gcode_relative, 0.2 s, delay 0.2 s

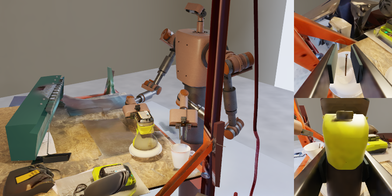R 434 180 182, 10 99 -9, 99 -10 -3, 30. L 286 397 161, 39 78 -49, 90 -44 0, 19. Camera 945 1675 888, -32 -88 -34, -94 34 0

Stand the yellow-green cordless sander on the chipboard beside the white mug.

T1 G91 G1 X-3.9 Y10.2 Z-20.3 A0.3 B-0.1 C0.0 S0.0
T2 G91 G1 X0.0 Y0.0 Z0.0 A0.0 B0.0 C0.0 S19.7
